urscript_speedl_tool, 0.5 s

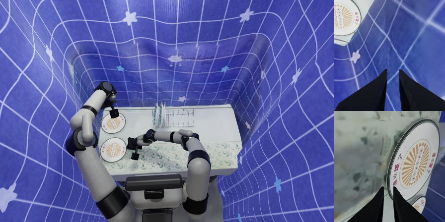R -266 1238 463, -64 76 -4, -76 -64 -5, 13. L -377 894 572, -62 78 -2, -59 -49 -64, 16. Camera 1270, 0 85 52, 100 0 0

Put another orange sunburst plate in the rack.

speedl(in_tool([-0.002, -0.001, 0.021, 0.00, 0.00, 0.00]), a=5) # right
rq_move(218) # right
speedl(in_tool([0.000, 0.000, 0.000, 0.00, 0.00, 0.00]), a=5) # left
rq_move(209) # left
